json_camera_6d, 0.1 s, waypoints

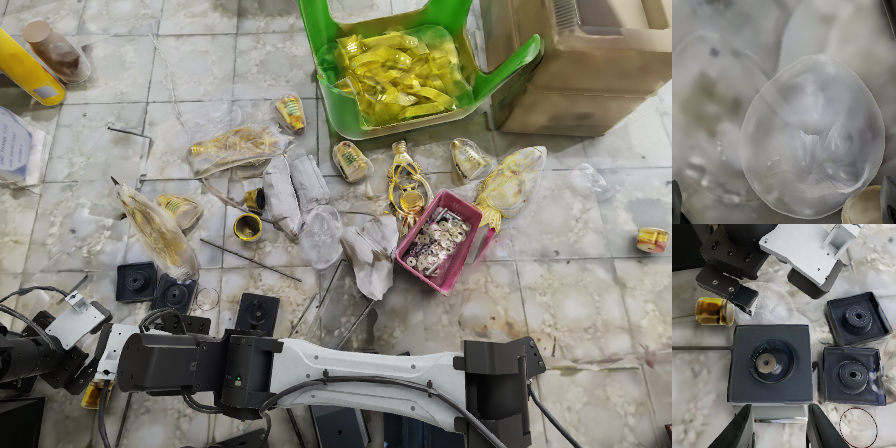R -272 187 546, -76 12 64, 10 -95 30, 27. L -467 230 674, -2 23 97, 82 56 -12, 98. Camera 765, 0 -29 -96
{"right": {"position": [-0.272, 0.187, 0.546], "rotation": [-0.645, -0.295, -0.704, 0.102, -0.947, 0.304], "gripper": 0.027}, "left": {"position": [-0.467, 0.230, 0.674], "rotation": [0.576, -0.794, 0.195, 0.817, 0.564, -0.119], "gripper": 0.098}}

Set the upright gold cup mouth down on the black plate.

{"right": {"position": [-0.242, 0.153, 0.551], "rotation": [-0.654, -0.435, -0.619, 0.294, -0.900, 0.321], "gripper": 0.026}, "left": {"position": [-0.467, 0.229, 0.674], "rotation": [0.574, -0.796, 0.192, 0.819, 0.561, -0.122], "gripper": 0.098}}
